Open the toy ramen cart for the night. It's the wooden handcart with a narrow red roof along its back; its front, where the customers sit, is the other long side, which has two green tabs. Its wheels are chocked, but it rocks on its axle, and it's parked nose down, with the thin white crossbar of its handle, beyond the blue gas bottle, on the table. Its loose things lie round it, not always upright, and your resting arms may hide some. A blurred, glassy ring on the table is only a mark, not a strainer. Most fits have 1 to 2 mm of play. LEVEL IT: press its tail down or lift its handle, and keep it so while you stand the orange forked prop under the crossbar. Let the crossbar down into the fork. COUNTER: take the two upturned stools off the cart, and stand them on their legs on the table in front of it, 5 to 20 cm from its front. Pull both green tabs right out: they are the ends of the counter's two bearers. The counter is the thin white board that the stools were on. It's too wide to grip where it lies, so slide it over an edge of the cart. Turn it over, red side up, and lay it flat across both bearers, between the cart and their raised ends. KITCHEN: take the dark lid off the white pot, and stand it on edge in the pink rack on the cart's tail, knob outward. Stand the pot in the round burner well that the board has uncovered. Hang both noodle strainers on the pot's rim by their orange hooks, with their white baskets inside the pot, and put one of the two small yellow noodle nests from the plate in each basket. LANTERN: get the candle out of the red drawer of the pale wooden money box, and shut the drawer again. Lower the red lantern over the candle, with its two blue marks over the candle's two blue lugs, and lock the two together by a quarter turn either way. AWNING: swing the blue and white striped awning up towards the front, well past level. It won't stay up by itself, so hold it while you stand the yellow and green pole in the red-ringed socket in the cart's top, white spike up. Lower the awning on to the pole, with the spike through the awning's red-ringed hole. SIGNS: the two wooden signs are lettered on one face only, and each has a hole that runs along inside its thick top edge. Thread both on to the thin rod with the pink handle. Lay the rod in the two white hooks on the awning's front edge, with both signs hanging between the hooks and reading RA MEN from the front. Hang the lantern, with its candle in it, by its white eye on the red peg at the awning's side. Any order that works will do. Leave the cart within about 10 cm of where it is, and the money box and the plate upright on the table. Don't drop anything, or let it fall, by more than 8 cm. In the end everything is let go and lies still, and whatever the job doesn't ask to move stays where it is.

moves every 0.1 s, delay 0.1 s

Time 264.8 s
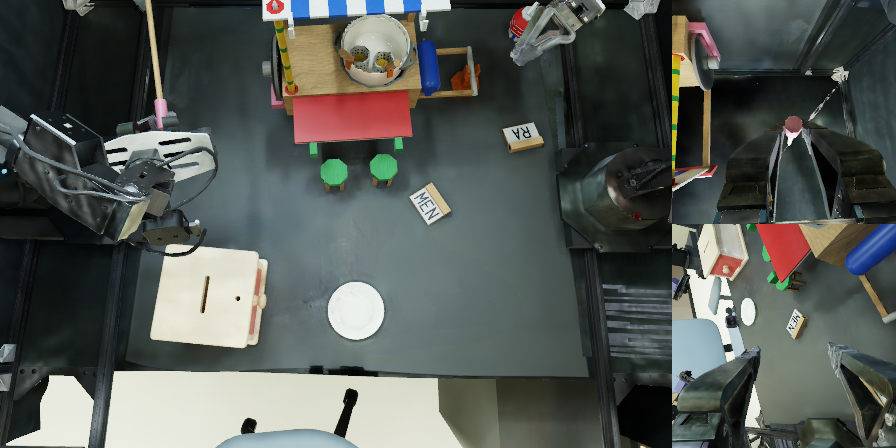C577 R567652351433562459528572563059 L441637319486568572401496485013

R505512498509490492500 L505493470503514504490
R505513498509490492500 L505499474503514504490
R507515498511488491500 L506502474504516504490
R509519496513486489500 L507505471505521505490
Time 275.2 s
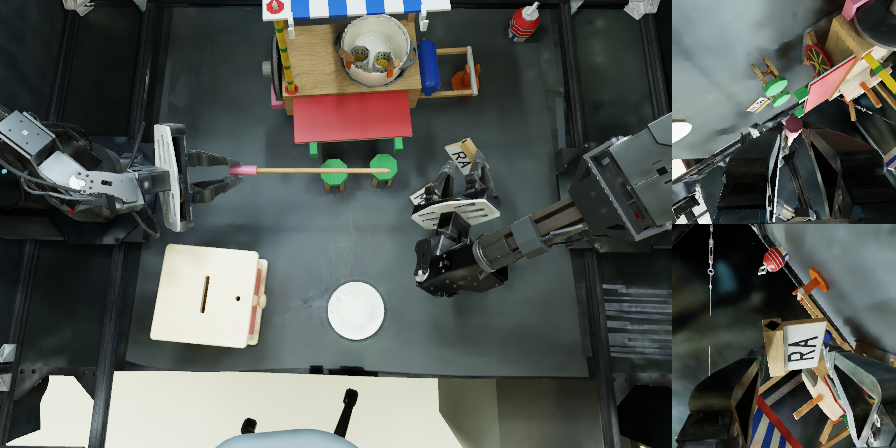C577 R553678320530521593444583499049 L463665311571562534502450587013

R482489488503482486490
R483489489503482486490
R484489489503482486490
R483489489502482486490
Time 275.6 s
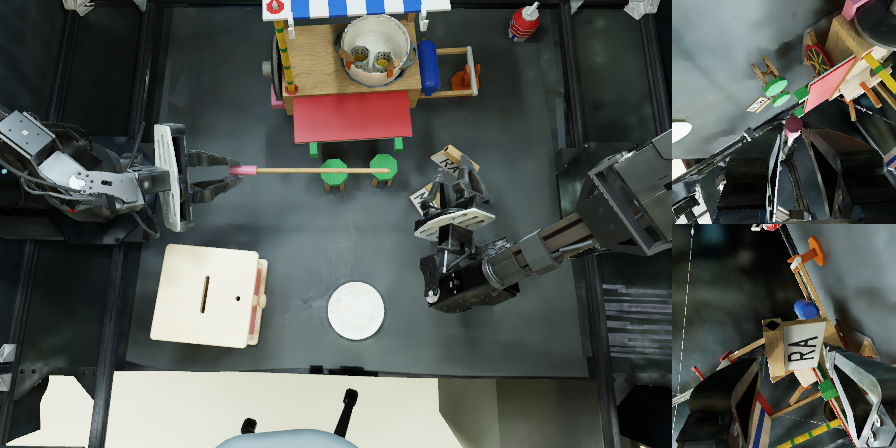C577 R547676317513515598461592491049 L463665311571562534502450587013

R483488489502482486490
R483487488502482487490
R483486488502482487490
R483486488501482487490
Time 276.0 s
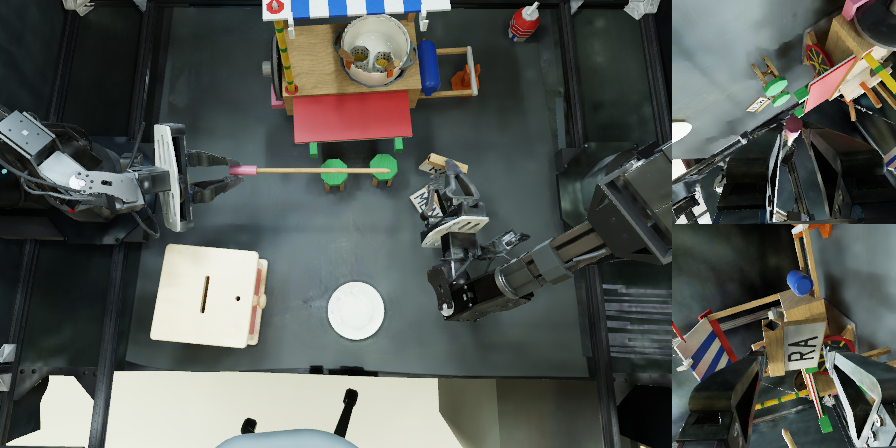C577 R543674315497512599479597488049 L463665311571562534502450587013

R483486488501482488490
R484486488501482488490
R489488491501487493490
R489490494500493498490
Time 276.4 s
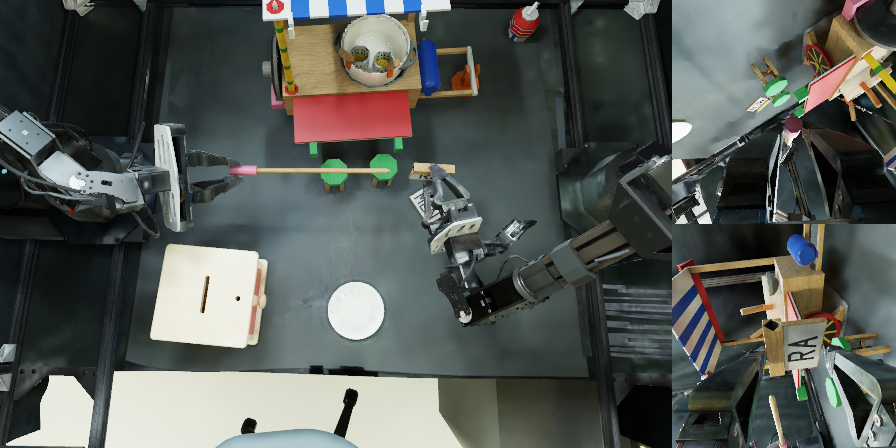C577 R537672312478513597500599486049 L463665311571562534502450587013

R489491496
R489492497
R490493498
R490493499
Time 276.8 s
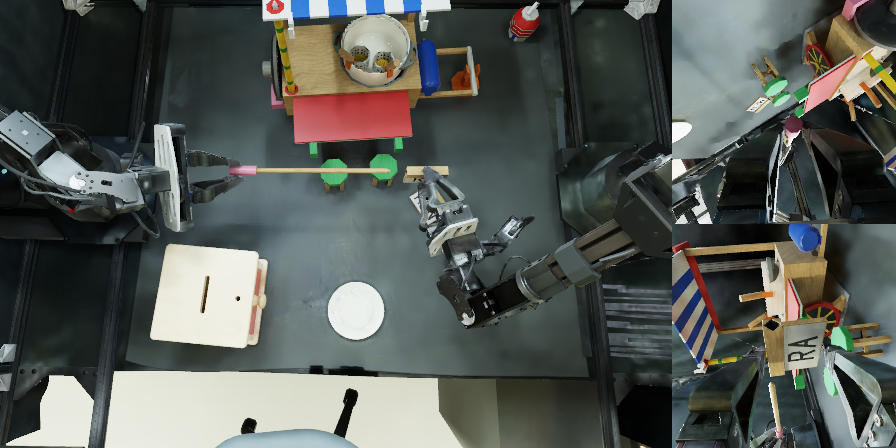C577 R535671311476514596501599486049 L463665311571562534502450587013

R489494499
R488495499
R490495499
R493495499
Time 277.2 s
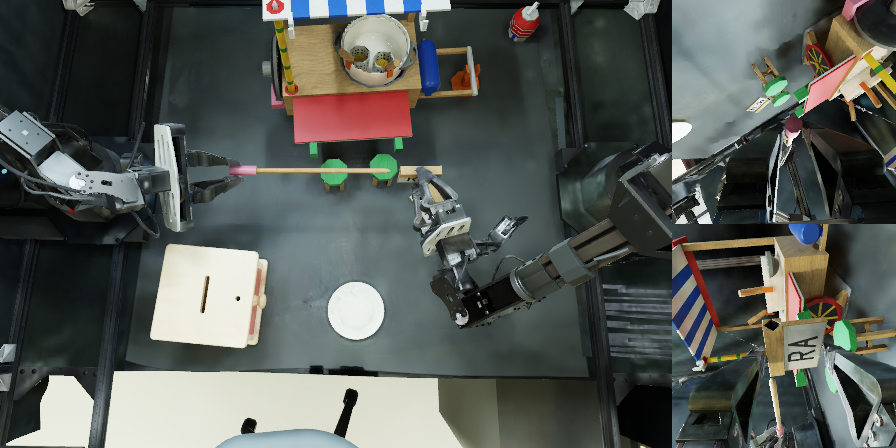C577 R533671311476514596501599486049 L463665311571562534502450587013

R495495498
R496494499
R497494499
R498495499
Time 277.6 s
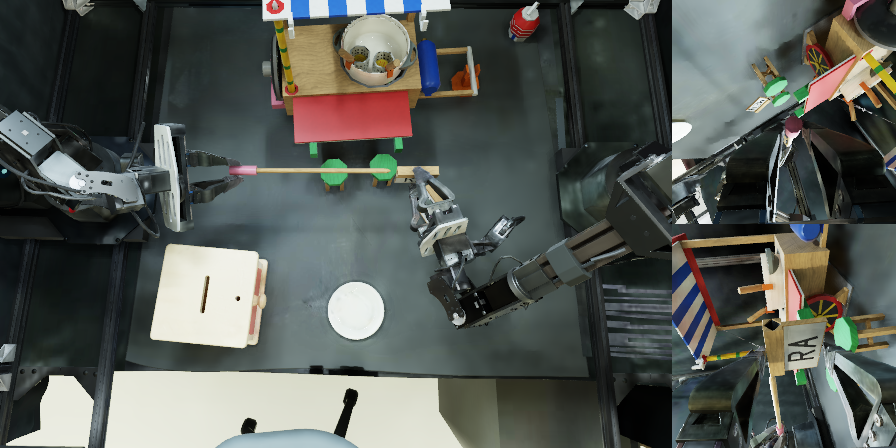C577 R532671311476514596501599486049 L463665311571562534502450587013

R498496499
R499497500
R500497500
R500498500
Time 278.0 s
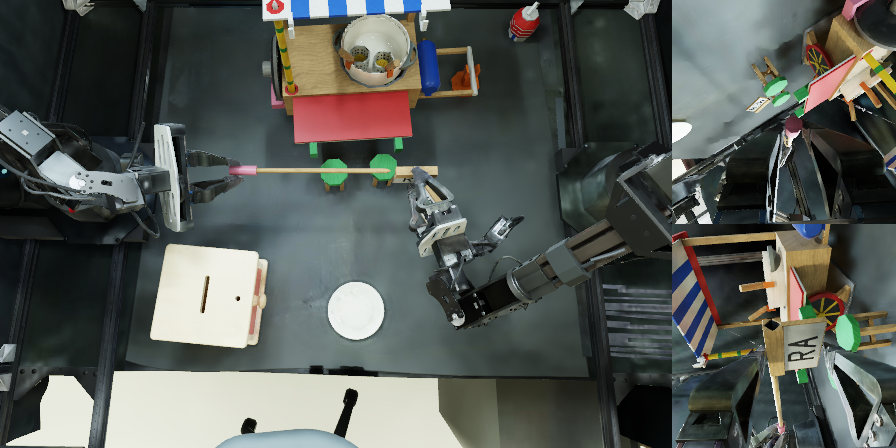C577 R531670310475513596501599486049 L463665311571562534502450587013

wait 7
R500499499
R501498498501501499490
R498498498
R496500498
R497501499
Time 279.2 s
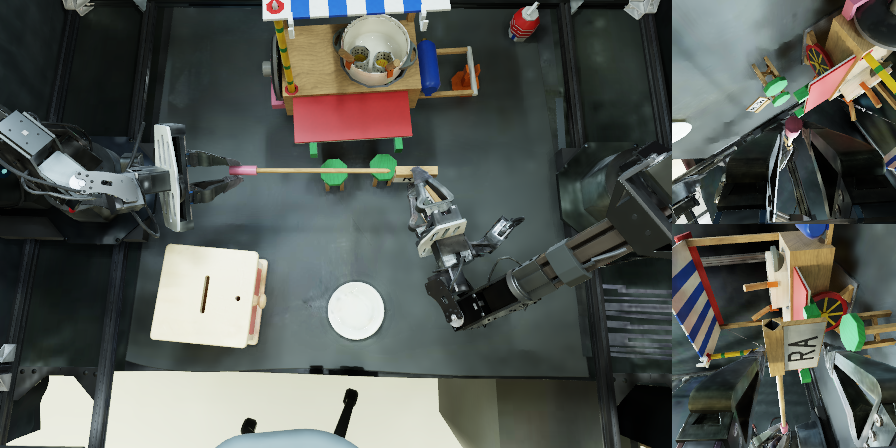C577 R530669310476513596500599487049 L463665311571562534502450587013

R499502500
R499503500
R499503500
R500503500
R500503500
R500502500
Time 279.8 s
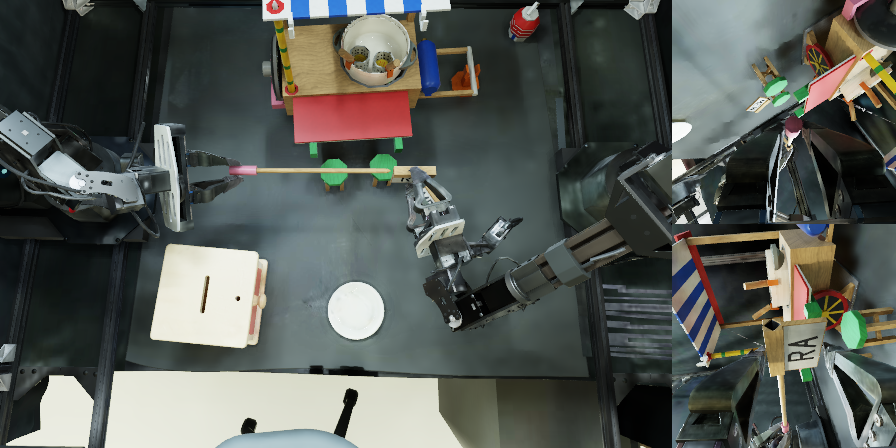C577 R530669310476513596500599487049 L463665311571562534502450587013

hold
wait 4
R499501500
R498501500
R495500500
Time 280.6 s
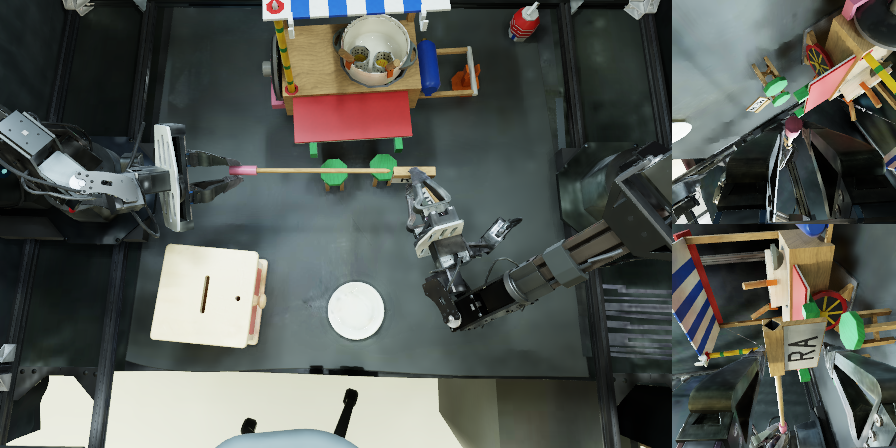C577 R530669310476513596501599487049 L463665311571562534502450587013

R492500500
R489500500
R487500500
R482500500
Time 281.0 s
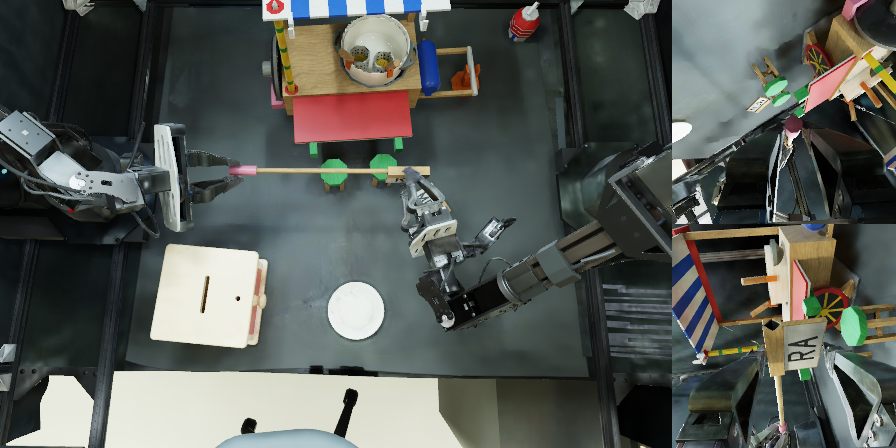C577 R527670310477512596501599487049 L463665311571562534502450587013

R478500499
R475500499
R473500499
R473500499
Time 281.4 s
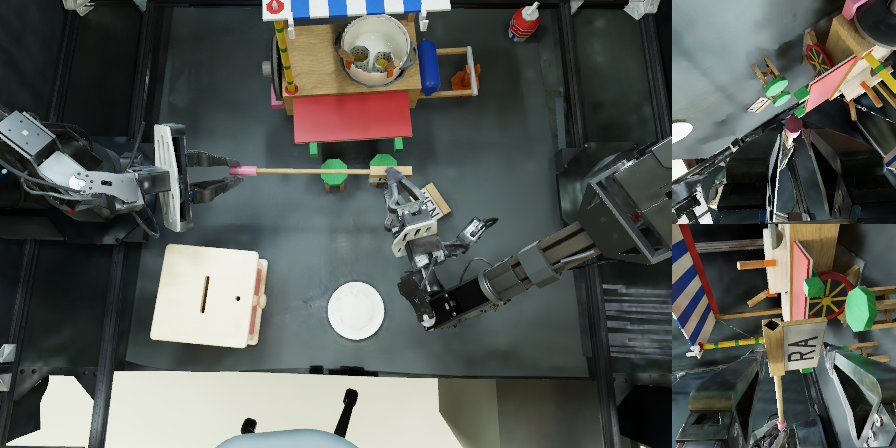C577 R519670310477512596501599488049 L463665311571562534502450587013

R476499499
R480499499
R487499499
R489498499
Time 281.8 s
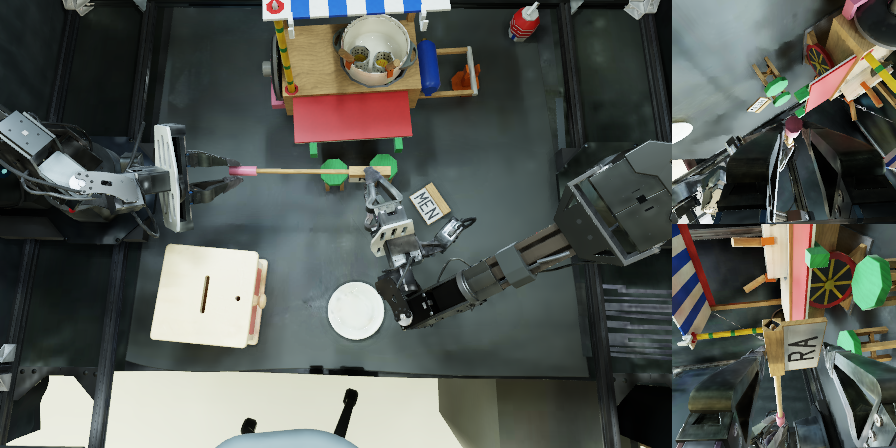C577 R512670310477512596501599488049 L463665311571562534502450586013

R490498499
R489499499
R489499499
R490499498
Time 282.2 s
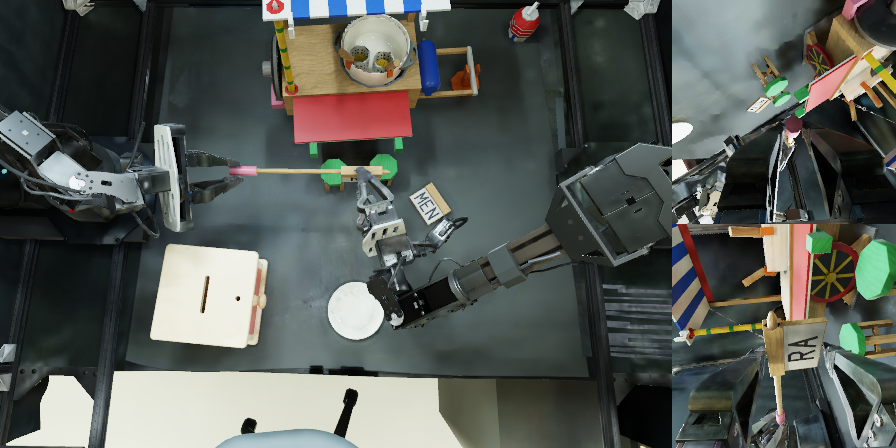C577 R509670310477512596501599488049 L463665311571562534502450587013

R490499499
R492499499
R495498498
R497498499
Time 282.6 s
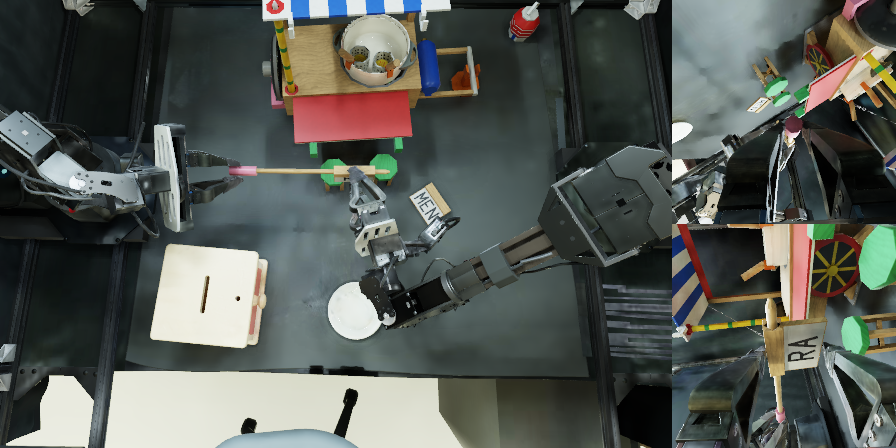C577 R507670310477512596501599488049 L463665311571562534502450587013

R498498498
R498498498
R498498498
R498498499
R499498500
hold
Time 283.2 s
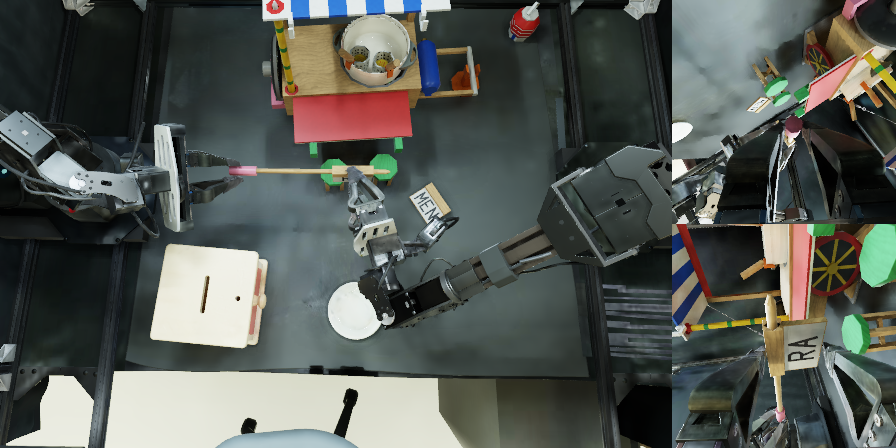C577 R506670310476513596501599487049 L463665311571562534502450587013

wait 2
R500499499500500501514
R500499499500500501512
R500499499500500500508
hold
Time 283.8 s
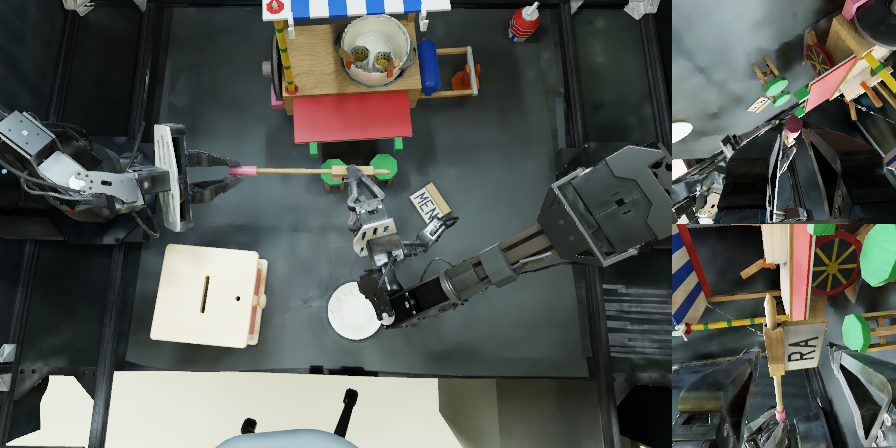C577 R506670310476513596501599487058 L463665311571562534502450587013

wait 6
R503499491
R506498481
R508498473
R508499470
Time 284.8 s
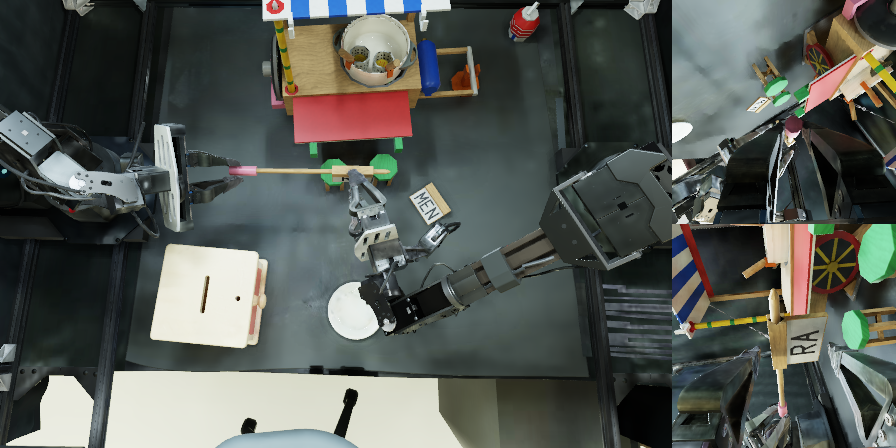C577 R507668305476513596500599487059 L463665311571562534502450587013

R513497482495502505500
R518494493489505510500
R521493500486506514500
R522494502485507515500
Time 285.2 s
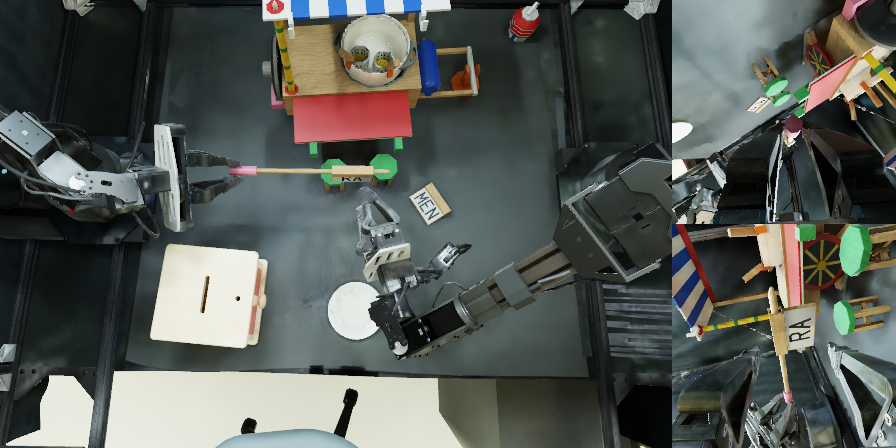C577 R511667301478518596492597479059 L463665311571562534502450587013

R523500501485506515500
R523503500485506515500
R523508500485506514500
R523511500485506514500
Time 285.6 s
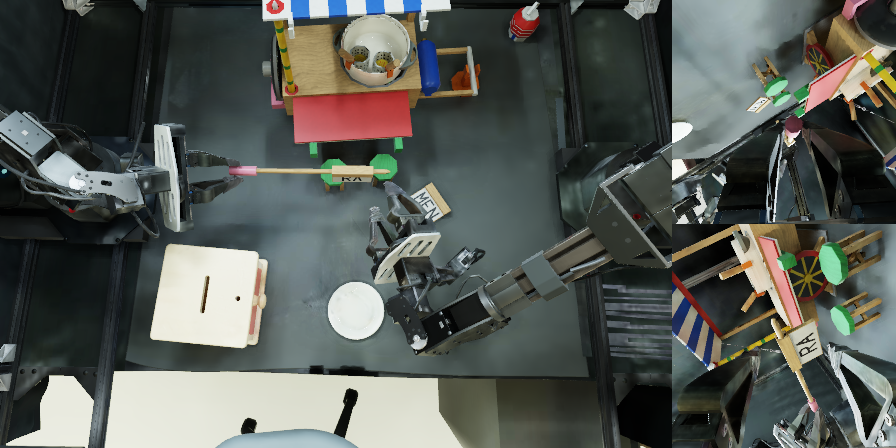C577 R519667301481533592467587462059 L463665311571562534502450587013

R523515500484505514500
R523517500485505514500
R522519500485506514500
R523522500485506514500
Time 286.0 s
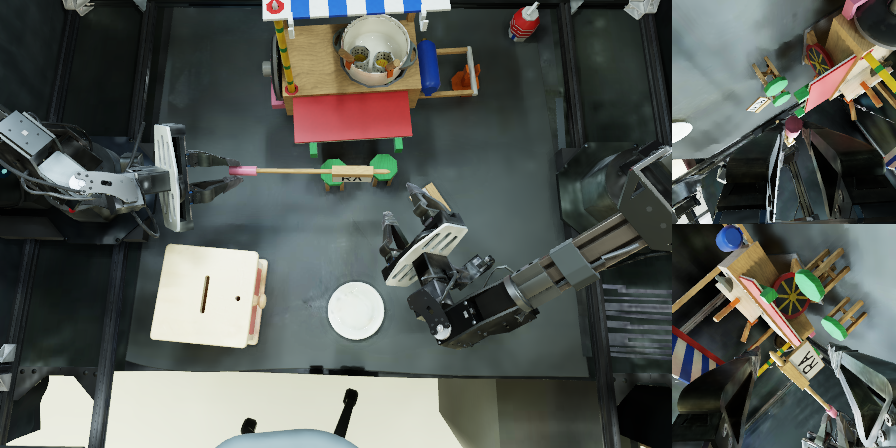C577 R526672301480547586448570450059 L463665311571562534502450587013

R523523500485506514500
R523524500485506513500
R523525500484506513500
R523526501485506514500
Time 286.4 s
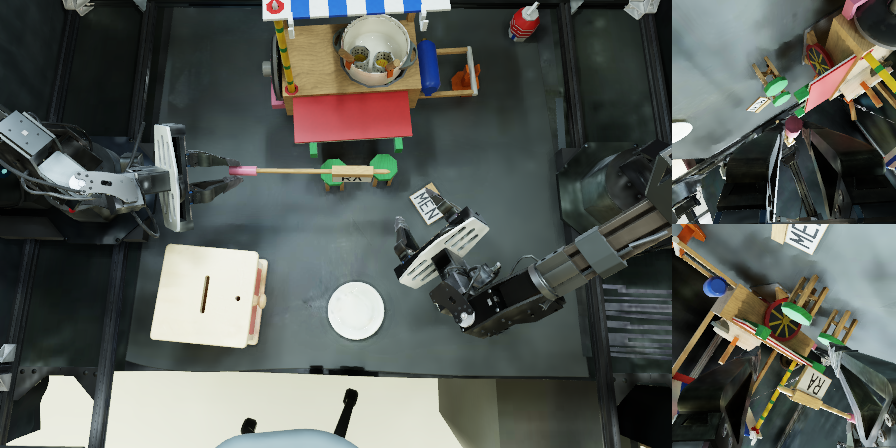C577 R533679300477558578432548444059 L463665311571562534502450587013

R524527501485505514500
R524526501485505513500
R524525501485506513500
R523524500485506513500
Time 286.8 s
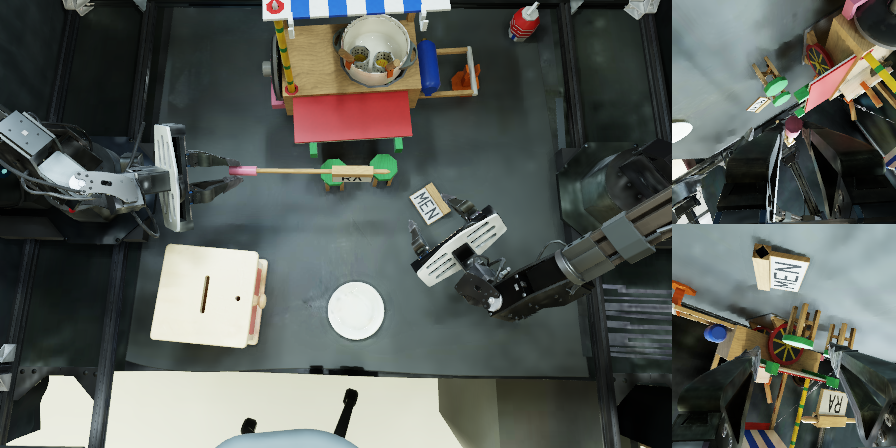C577 R540687300470567568421522443059 L463665311571562534502450587013

R517516500491503508500
R516514501492503507500
R517514501491504508500
R517514502491504508500
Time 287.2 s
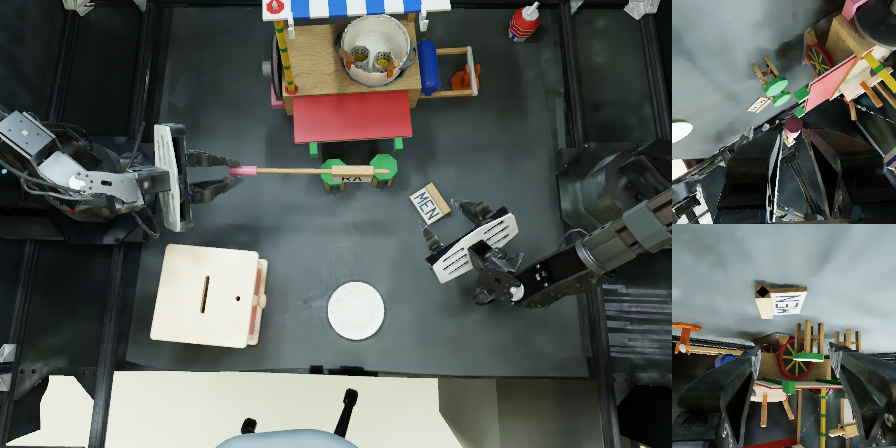C577 R545691300464571561416504446059 L463665311571562534502450587013

R511514504495502504500
R505512506
R502512508
R502512510
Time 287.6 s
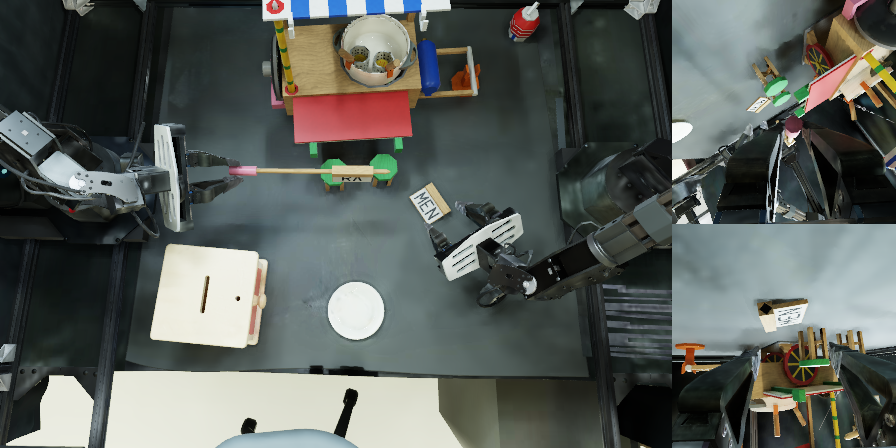C577 R546693300460572557416497446059 L463665311571562534502450587013

R503514511
R503515512501502498500
R504513510501502498500
R505511508501502498500
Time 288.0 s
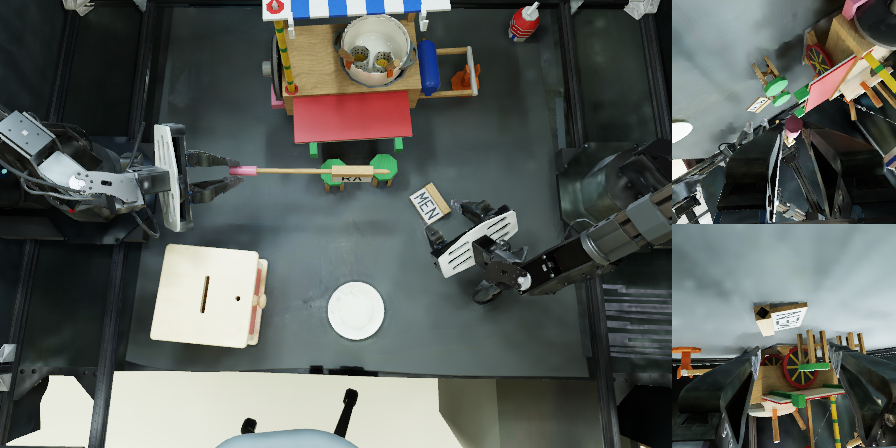C577 R545695301460572557416496446059 L463665311571562534502450587013

R506509507501502498500
R507508506501502497500
R507508507501502497500
R507508507501502498500
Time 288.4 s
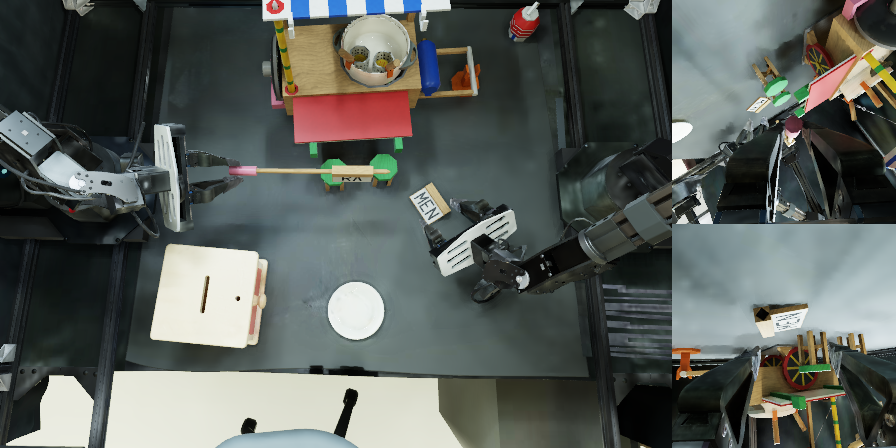C577 R545695302461572557416497446059 L463665311571562534502450587013

R505506505
R503504502
R502502501
hold
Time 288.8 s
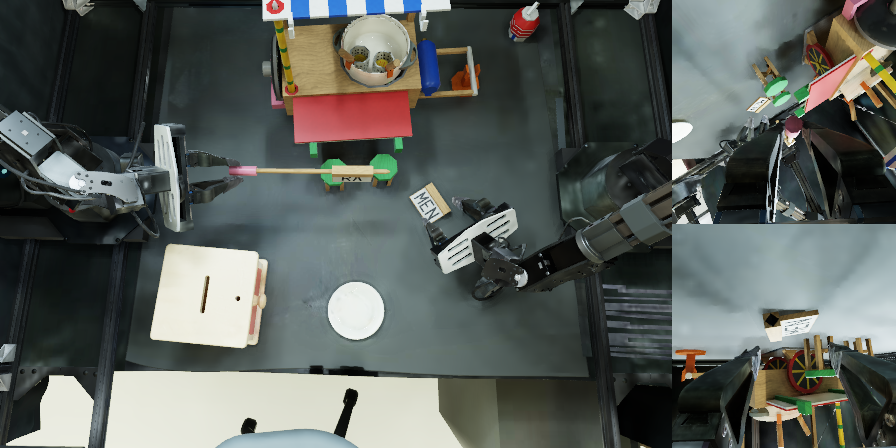C577 R546697303462572558415498447059 L463665311571562534502450587013

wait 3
R497504504
R496509508
R494511509501500499500
R495509508
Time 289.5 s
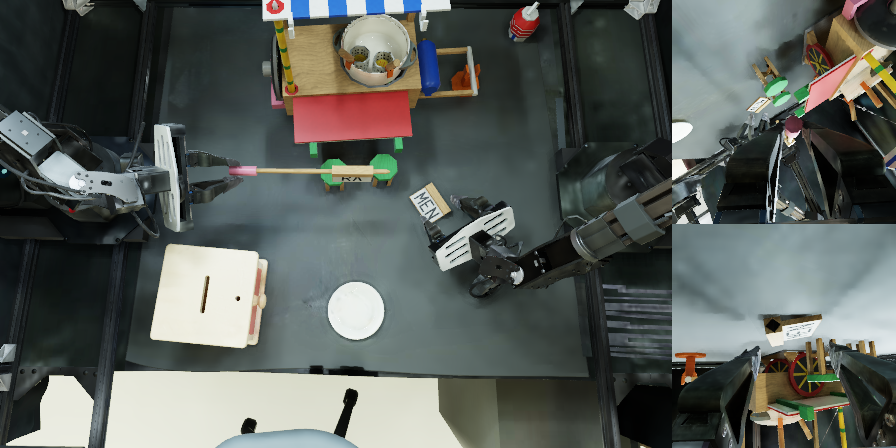C577 R546699305462572558415498447059 L463665311571562534502450587013

R495507506
R496504503
R496504503
R496505503
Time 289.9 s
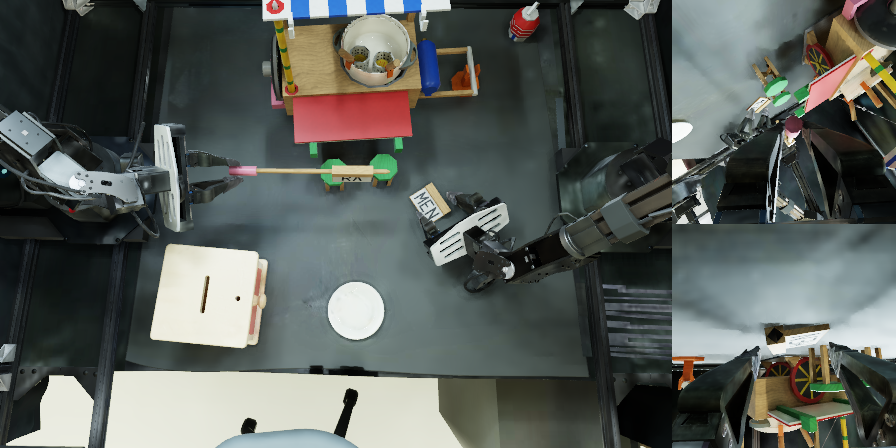C577 R545701307463572559415499447059 L463665311571562534502450587013

R496505504
R496505504
R497504503
R498502501
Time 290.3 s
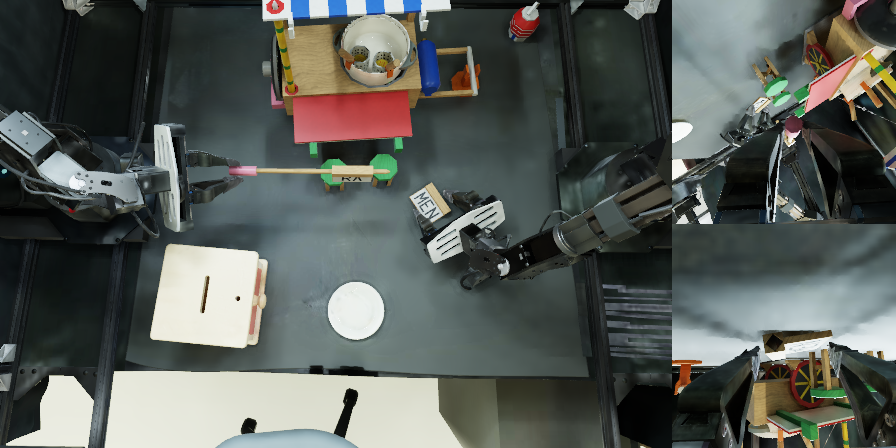C577 R544703309463572559415499447059 L463665311571562534502450587013

hold
hold
hold
R499500500500499500480
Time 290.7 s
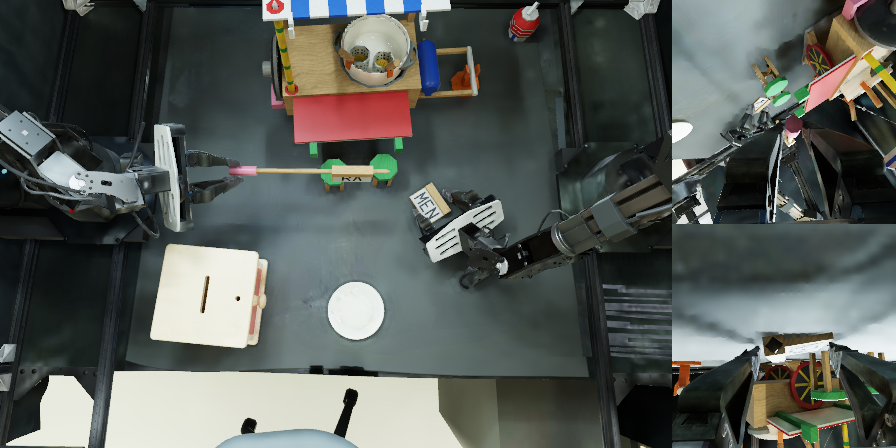C577 R544703309463572559415499447059 L463665311571562534502450587013

R499500500500499500480
R500500500500500500489
R500500500500500500491
R500500500500500500491
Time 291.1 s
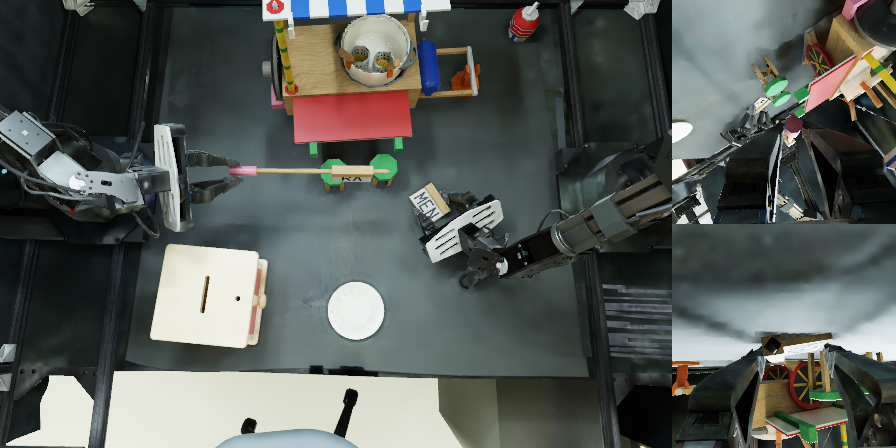C577 R543703309462572558415499447049 L463665311571562534502450587013

R500500500500500500491
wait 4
R501482500
R501464500
R499465500506497497490
R497475500512493494490
R495483498516490493490
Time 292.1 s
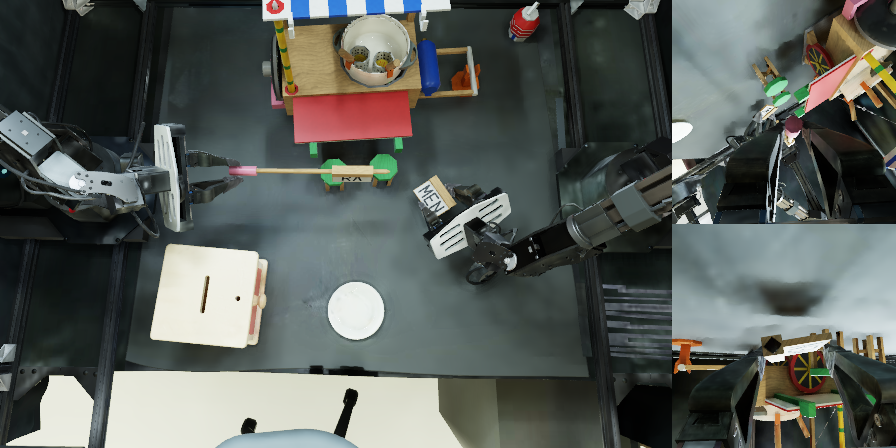C577 R544695310464570561417506445049 L463665311571562534502450587013

R493485496516489492490
R493486495517488492490
R493486496518488491490
R493486496518488491490
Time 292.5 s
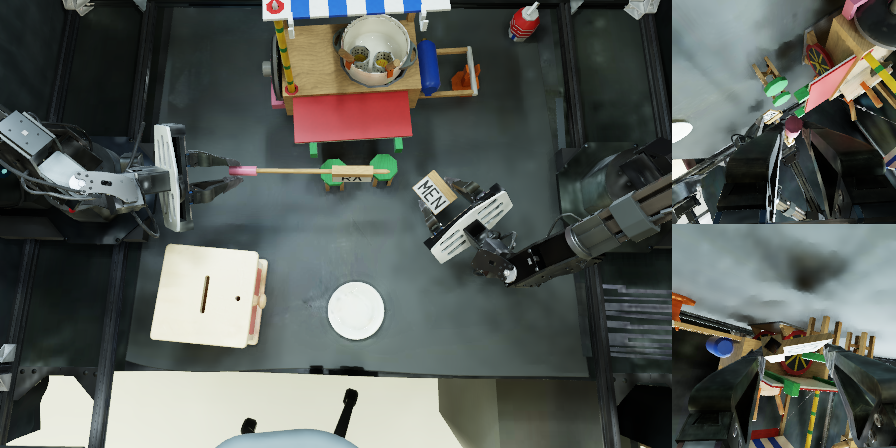C577 R543690310463560571428529438049 L463665311571562534502450587013

R493486496517488491490
R493485496517488491490
R493486496518488491490
R493486495518488492490
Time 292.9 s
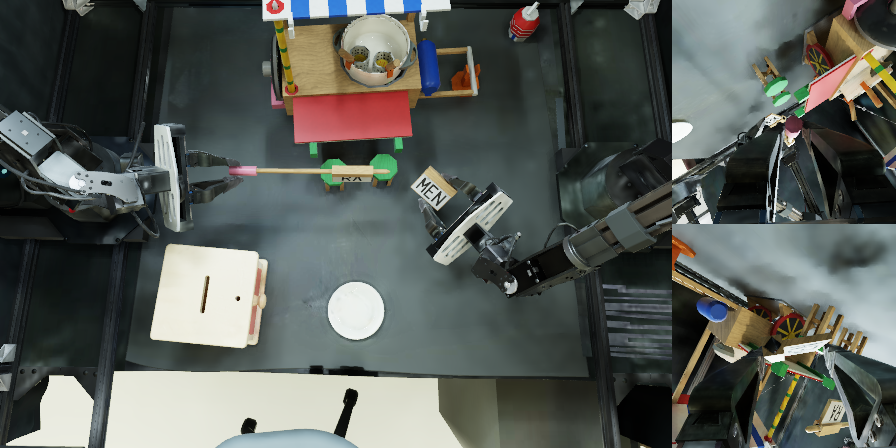C577 R541686311460549577441551437049 L463665311571562534502450587013

R493486495518488492490
R493485495518487491490
R495486496518488490490
R496487497518488490490
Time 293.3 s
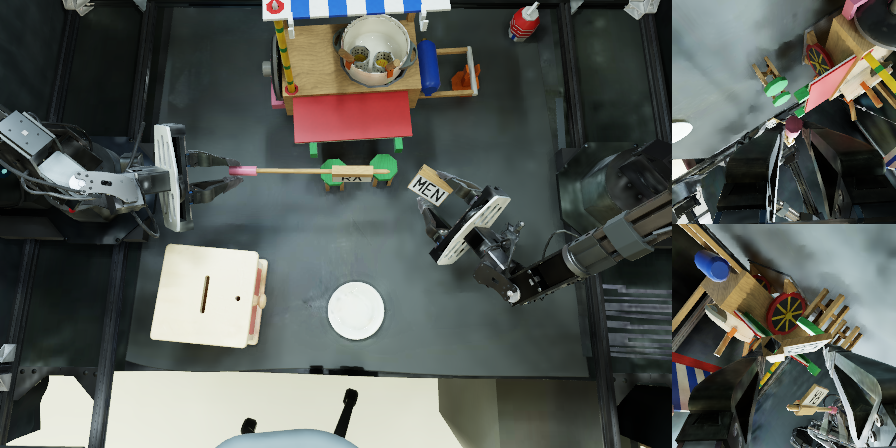C577 R539682310454539580455567441049 L463665311571562534502450587013

R496487497518488490490
R496487497519487490490
R497487498519487490490
R496487497519488491490
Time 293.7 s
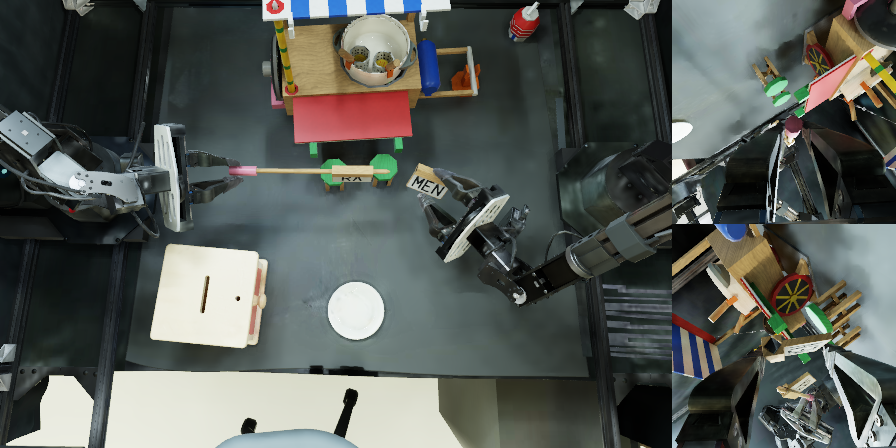C577 R538677311446527580474585454049 L463665311571562534502450587013

R496486497519488491490
R496486496519488490490
R496487497519488490490
R496486497518488491490
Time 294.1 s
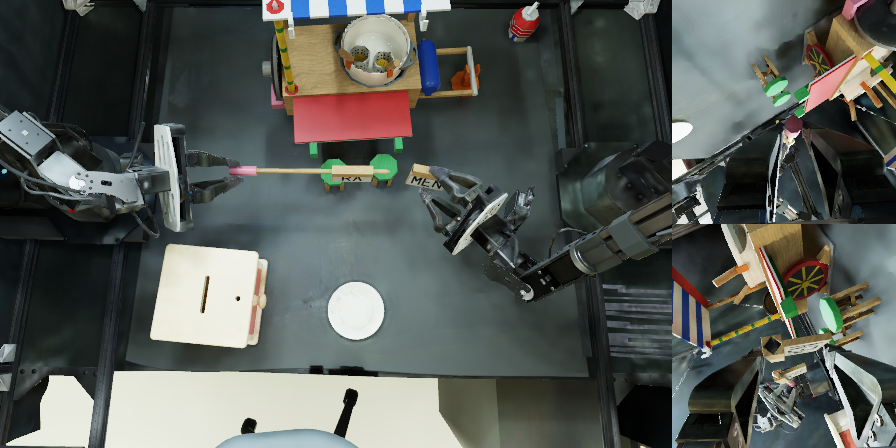C577 R537674311439517577491595472049 L463665311571562534502450587013

R496484496518487491490
R493488498512492495490
R491492499506496498490
R491495500
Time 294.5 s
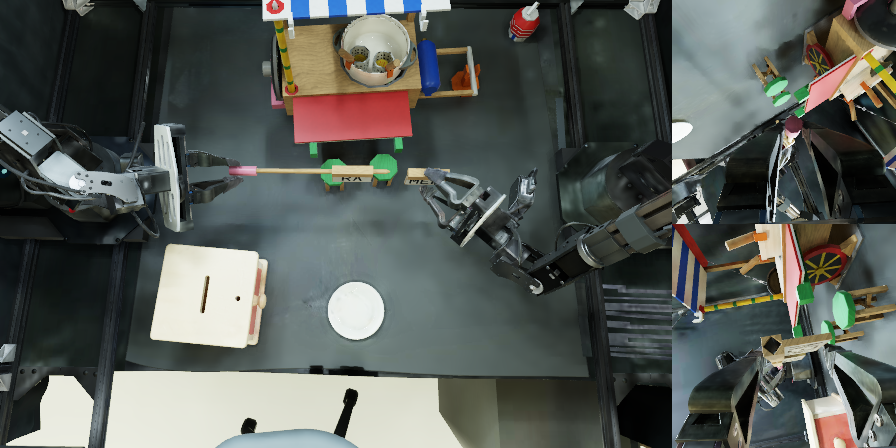C577 R535671310432512572501599485049 L463665311571562534502450587013

R492496499
R491497499
R490498498
R490499499
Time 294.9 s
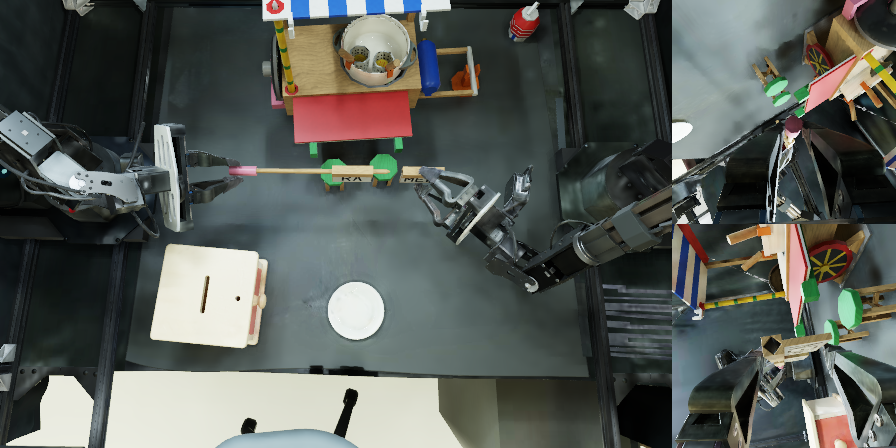C577 R532670310431511572501599486049 L463665311571562534502450587013

R491499499
R494498498
R496498498
R497498498
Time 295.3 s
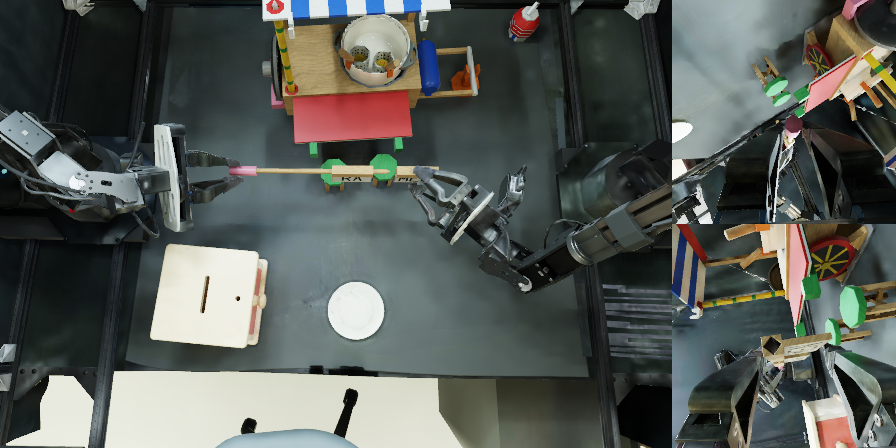C577 R531670310431511572501599486049 L463665311571562534502450587013

R498498498
R498498498
R498498498
R498498498
hold
